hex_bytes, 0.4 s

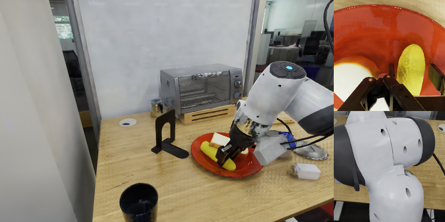R 189 401 472, -18 94 28, -85 0 -53, 55. Camera 433, -1 41 91, 100 3 0

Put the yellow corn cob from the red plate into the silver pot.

8018038127F98077FDD39
